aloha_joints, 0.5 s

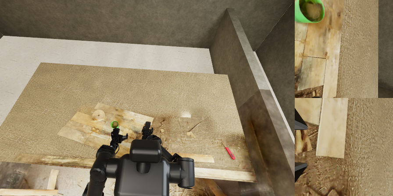R joints -15 -6 50 -78 -47 15 -56, 455 -8 45, 73 -9 -68, -12 -99 0, 57. L joints 33 14 2 -135 12 42 0, 353 229 153, 80 -12 -59, -14 -99 1, 107. Camera -118 -14 1475, 54 2 -84, 7 -100 2
[0.570, 0.239, 0.032, -2.350, 0.205, 0.741, 0.003, 1.00, -0.264, -0.109, 0.866, -1.358, -0.825, 0.267, -0.972, 0.54]

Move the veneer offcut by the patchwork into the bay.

[0.570, 0.239, 0.032, -2.350, 0.205, 0.741, 0.003, 1.00, -0.131, -0.052, 0.772, -1.495, -1.038, 0.179, -1.353, 0.63]
